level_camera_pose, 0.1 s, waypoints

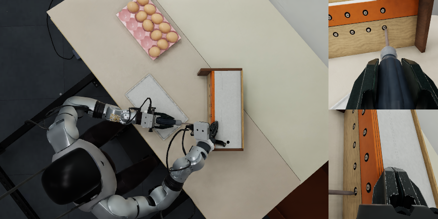R 185 1091 -10, 47 50 72, 81 -56 -14, 0. L 25 1152 -4, 99 5 -12, -13 10 -99, 26. Camera 1221, 0 100 4, 100 0 0
R546773248547550572581444486000 L506788249599505488487510401026

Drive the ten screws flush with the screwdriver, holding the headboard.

R545777246545554571584447487000 L507788250599504488488532406000
